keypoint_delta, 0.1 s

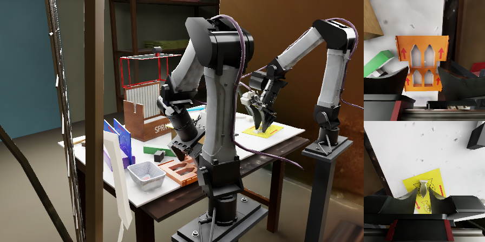R 317 404 1155, -43 86 -25, -52 -1 85, 35. L 29 404 835, 39 86 32, 62 1 -78, 86. Camera 427, 0 31 95, 100 1 0

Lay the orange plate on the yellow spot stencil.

R497500504504499493499500501 L500500501504500495497503500
